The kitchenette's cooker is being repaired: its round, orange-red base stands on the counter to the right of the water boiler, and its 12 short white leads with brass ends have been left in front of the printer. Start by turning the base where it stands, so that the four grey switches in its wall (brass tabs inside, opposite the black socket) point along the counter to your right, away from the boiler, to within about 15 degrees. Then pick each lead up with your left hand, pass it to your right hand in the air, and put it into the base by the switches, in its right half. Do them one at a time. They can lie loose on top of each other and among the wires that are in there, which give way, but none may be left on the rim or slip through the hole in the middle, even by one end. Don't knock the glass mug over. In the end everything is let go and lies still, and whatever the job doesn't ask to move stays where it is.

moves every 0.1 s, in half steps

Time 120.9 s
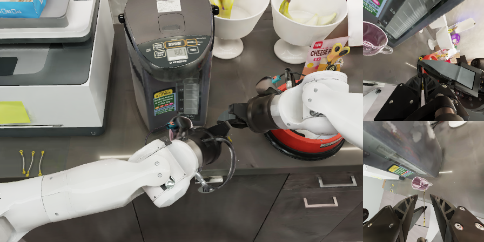C555 R526679373440573534580557518025e612609290 L529678365555549567556419514001e417648299

hold
R500502500500500500489
R500502500500500500489
R500502500500500500479
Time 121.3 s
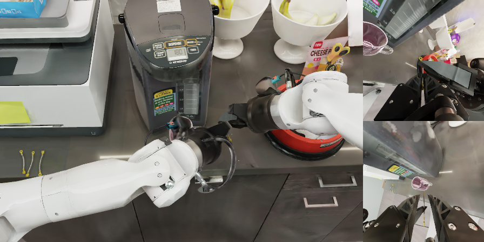C555 R526679373440573534580557518011e612609290 L529678365555549567556418513001e417648299

R500502500500500500484
R500502500500500500495
hold
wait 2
L500500500500500498514
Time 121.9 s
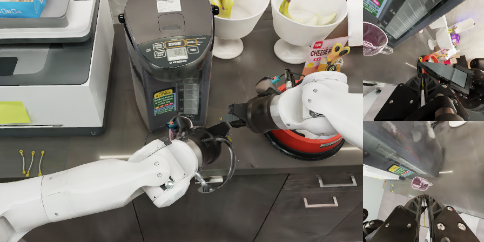C555 R526679373440572534580558518000e612609290 L529678366555549567556418513003e417648299

L500498500500500498512
R510500507502498496500 L489490487500500500509
R519500513505494490500 L478484476
R529498522509492487500 L453488483500500506500
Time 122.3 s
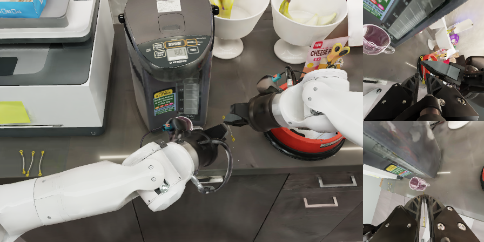C555 R528680375443574534582553522000e612609290 L526676363555550567557419513012e414647297

R536496529511490487500 L430496493499500514500
R531498522509492491500 L438500500499500514500
R530498524507494488500 L439502506497500510500
R532500524509492485500 L433508507497500510500
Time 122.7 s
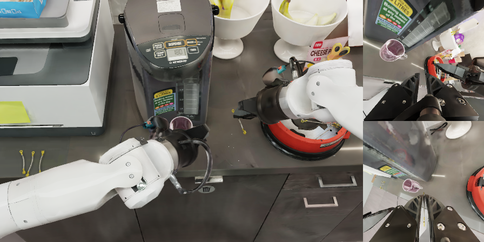C555 R535680380447577536585543531000e611608291 L514676362552555565564424514012e407643292

R538498529511490485500 L419510512499498512500
R523500516507494492500 L447506506499500508500
R525500518507496492500 L447508508497500508500
R531502522509492487500 L439510508497500512500
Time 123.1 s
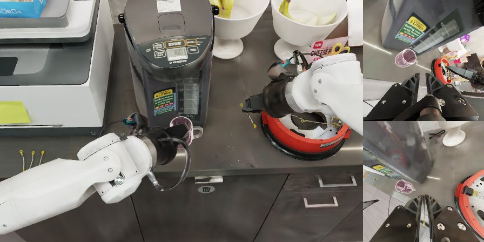C555 R541680384452579538586534538000e610608291 L502678363548559564569429514012e401641286

R538500529509490485500 L421512515497498514500
R523500516505494490500 L447508510497498510500
R527500518507496490500 L445512510497498510500
R533502522509492487500 L437516506497502512500
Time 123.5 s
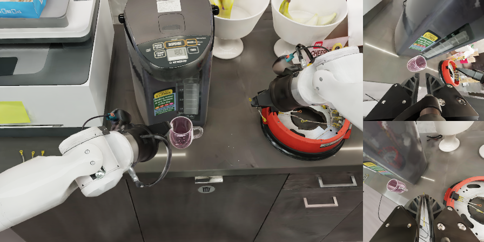C555 R546680388457581540586524545000e609608292 L491680365544564563575435514012e397639281

R538500527509490485500 L419518510497498514500
R525500516505494490500 L445510508499498510500
R525500516507494490500 L448512504497498510500
R533502522509492487500 L436520502497500514500
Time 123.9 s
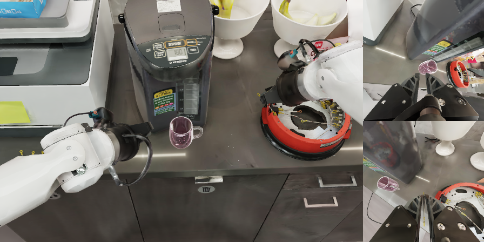C555 R552680393462582542585513552000e608607293 L480682365538568562580442515012e394637276

R538500527509492487500e488486505 L419522504497500518500
R525500518507494492500e490484503 L448516502497498512500
R531500520507494490500 L448514500497498512500
R538500525509492487500 L438522496497500516500
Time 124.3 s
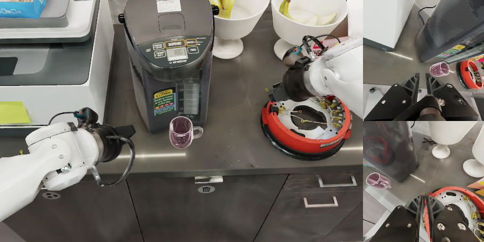C555 R558680397466583545582503557000e606605294 L468686365532573561585450515012e391636272

R544500531511492485500 L422526497497500518500
R529502518507494490500 L448518498497500510500
R527504516507494490500 L448516498497498510500
R535508522509492487500 L438522496495500516500
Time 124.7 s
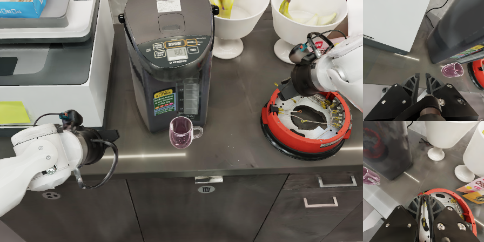C555 R564680401470582548579494561000e605605295 L459689365526576560589457515012e390635268

R542510527509492485500 L424526495495500518500
R529508516505494490500 L450516499497498510500
R527510514507494490500 L450518497497498510500
R533512518509492487500 L438522494497500516500
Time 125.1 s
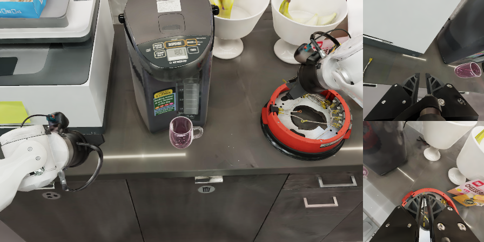C555 R570681405474582551574483565000e604605296 L447692364518579558593467516012e388634265

R541516521509492485500 L424528493497500518500
R527510514507494490500 L450518495497500510500
R525516510505494490500 L450520495495500510500
R531520514509492487500 L438524494495500514500
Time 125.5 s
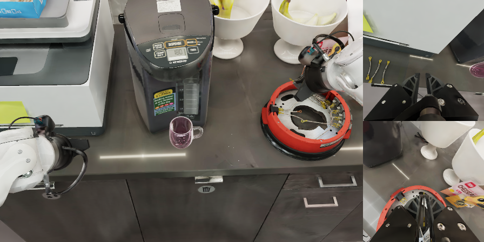C555 R577684409479580555568471568000e604606297 L434696363510582556596478516012e387634261

R539524517509490485500e506518504 L424528493495498518500
R525516510505494490500e506516502 L452520493497500510500
R525516512507496492500 L454522493497500508500
R531520516511492489500 L440526492497500510500
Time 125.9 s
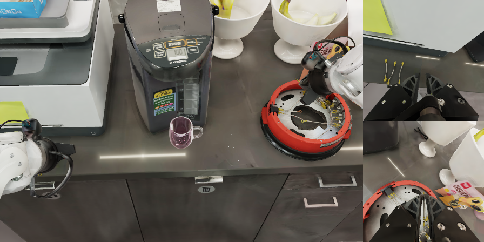C555 R582688412482579559560461570000e604609298 L423700362503583555598487515012e387634258

R539528513509492487500 L434528491495498512500
R532524508505496490500 L450522493495498508500
R527520510505496492500 L466526494498500506500
R525518512507496492500 L472530494497500508500
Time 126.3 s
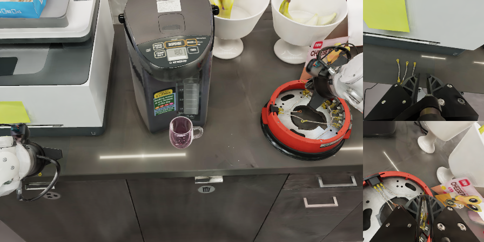C555 R587692414484577562555455570000e604611299 L415703362498584555598492516012e386634256

R524518508505496492500 L476530494495500508500
R518514505502496494500 L482522497
R516510505502498494500 L486520497498500504500
R514510505502498496500 L488518495
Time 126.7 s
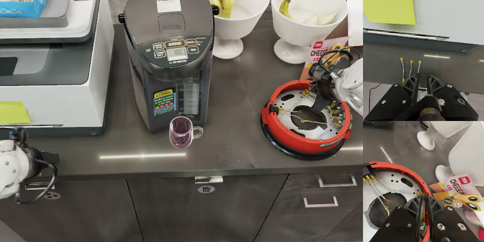C555 R591695416486576564550450570000e604613300 L411708361494584553599497516012e386635256

R512508505502498496500 L490516495498500504500
R514508503502498496500 L488516497
R512508505504498496500 L488516497498500504500
R510506503 L492514497
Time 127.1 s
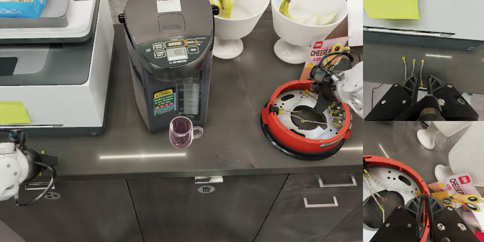C555 R593696417487575565548447570000e604614301 L409710361492584553599500515012e386635257

R506504498 L498508498
R506500500 L498506498
R504502500 L498504498
R504502498 L498504498
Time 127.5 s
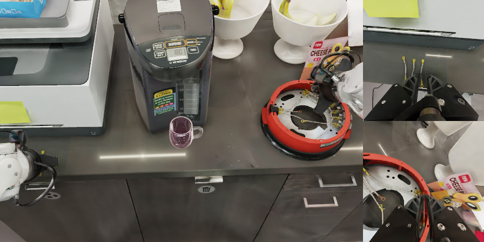C555 R594697417487575565548447570000e604614301 L409710361492585553599500515012e386635257

L498504498
L498504498
hold
hold
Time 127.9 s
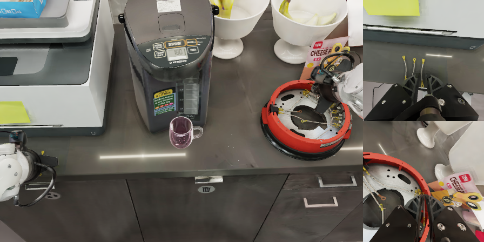C555 R594697417487575565548447570000e604614301 L409711361492585552599500516012e386635257

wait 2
R502512502 L498510502500504500500
R504524504 L498522504500506500500
R504532504 L496524502
R502528506 L498520502500504500500
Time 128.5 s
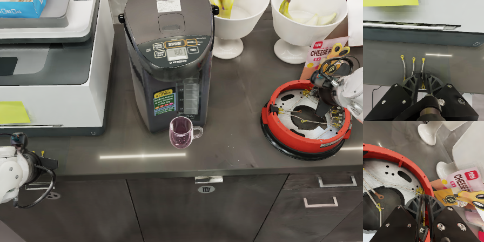C555 R595701417487575565548447570000e603616302 L408714361493585553599500512012e386636257

R500520506 L500514502
R500514506 L500510500
R500506506 L500506500
R500504504 L500506502
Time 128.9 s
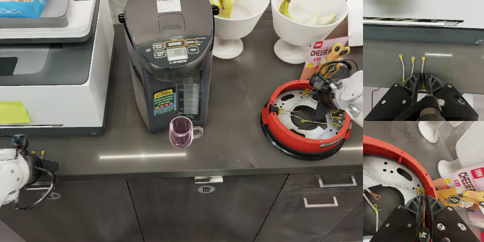C555 R595704418488575565548447570000e602618303 L408716361494585553599500512012e387636258

R498502502500500500514 L500504500500500500487
R496500502500500500510 L500504498500500500487
R496500502500500500507 L500504498
R496500502 L500504498
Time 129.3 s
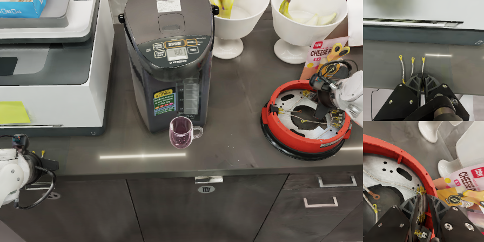C555 R595704418488575565548447570011e602618303 L408716362494584554599500512002e387636258

R496500502 L500504496
L500504496
R496484496 L500486496
R493468491 L500468496
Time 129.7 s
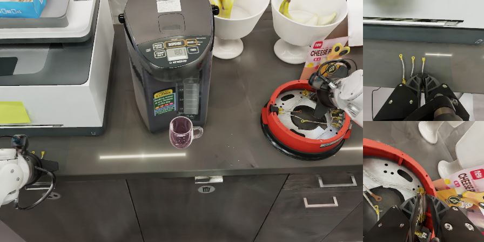C555 R594702418488575565548447570011e603617302 L408715361494585552599500512002e386636257

R483450483498502502500 L526446504501498490499
R478444474496504506500 L549434509505498482499
R470452472493506512500 L563444512507500484499
R470468472489510517500 L566458509505500486499
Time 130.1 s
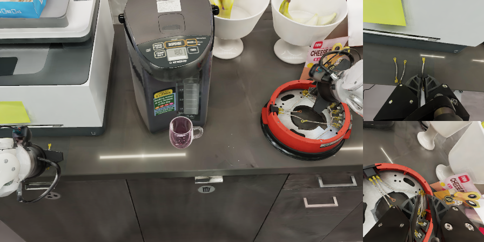C555 R590693413487577562554453570011e606611298 L417706362502584554599490513002e386635257

R466476474489510519500e515496483 L574464509503500486499
R460474471491510517500e517498479 L574464509505500486499
R452474465489510517500 L576466509505500484499
R446474464489510517500 L574468509505500482499
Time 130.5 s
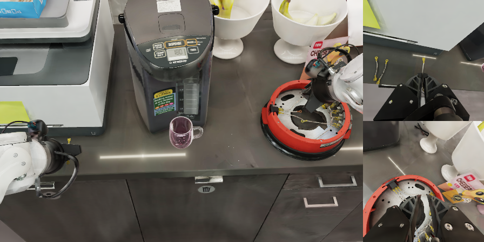C555 R583690407482580557564465568011e608610295 L430701363509583555597480514002e387634259

R452476467491510517505 L574466509505500482499
R456482469491510517505 L574468507505498482499
R458484471489510517500 L576468507505498484499
R460484471489510517500 L576468507503500484499
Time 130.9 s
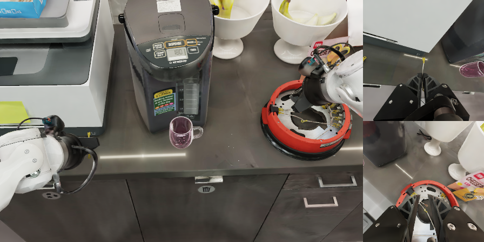C555 R573686400476582552574481565015e610609292 L446695364519580557593467515002e388635264

R462482473489510517500 L576466507503500482499
R462484471489510517500 L574466507505500482499
R462484473491510517500e513510489 L574468505505500482499
R464484471491510517500e513510489 L576470505505500482499
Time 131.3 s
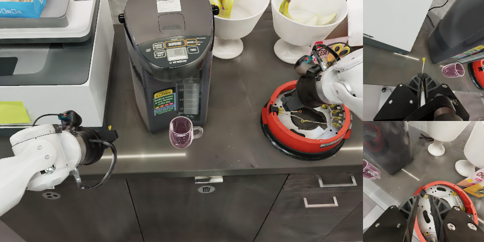C555 R566683394470583547580495559015e612609290 L460689365528575560588455515002e390635268

R462486471489512519500 L576470505505500482499
R462486471489512517506 L578472503503500482499
R462484473489510517506 L578474503503500482499
R462484471489510517500 L578476501503500482499
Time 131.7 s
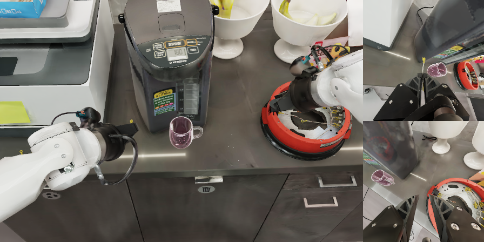C555 R558680389463582543585511552020e613610288 L474685366536570562581444516002e393637274

R464484473491510517500 L580480500503502484499
R462484471491510517500 L580482500503502484499
R464486471489510515500e501488492 L582482498503500484499
R462484471489510515500e501484492 L582484496503500486499
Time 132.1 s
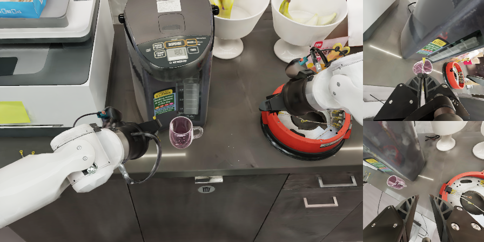C555 R551677383456580540586526543020e615610286 L489681367543564564575435515002e397639281

R464486469489510515500 L583488494503502486499
R460488467489510517500 L581490496503502486499
R458488467489510517506 L581490496503500486499
R454488467489510515506 L581490496503500486499
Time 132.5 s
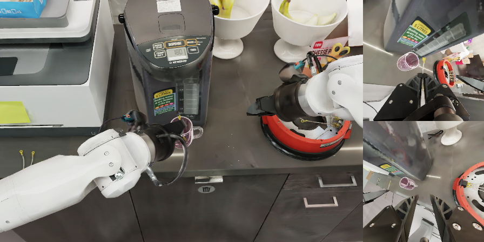C555 R542674377449578537585540533024e615609285 L504680366548559565568428515002e403642288

R452488467489512515500 L582492496503500486499
R458494473489510515500 L580492498503500486499
R465500480489510515500 L577492495503502486499
R473504486491510513500 L566494497503500488499
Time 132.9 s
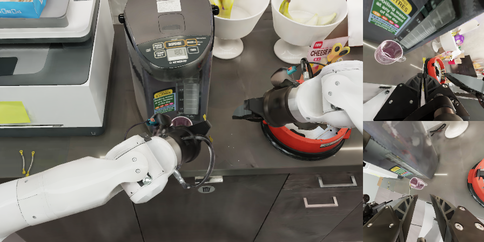C555 R534672372443574535582552523025e615608284 L519679366553553567561422513002e410645295

R479506486493506510500 L550496497501500490499
R482514497496504506500 L536498497500502494499
R482522505 L522498500
R482522505498500502500 L518496499500500496499
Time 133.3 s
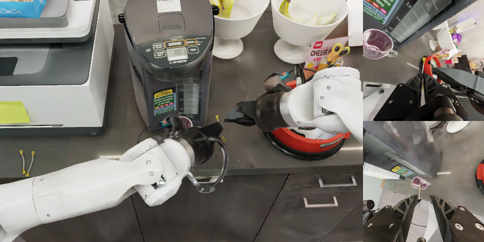C555 R529675372441573535581555520025e614609286 L525678366555550567558420513002e415647298

R486516505 L514496499
R490512505498502502500 L512496501
R490510505 L510496503502498498499
R490510505 L510496501
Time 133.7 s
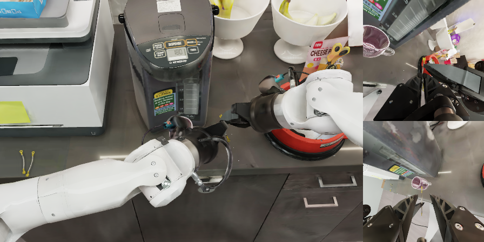C555 R527678373441573534581556519025e613609288 L527678366555549567557419513002e416648299

R490510505 L510498499
R490508503500500502500 L508498499500500498499
R496504504 L504498502e502510498
hold
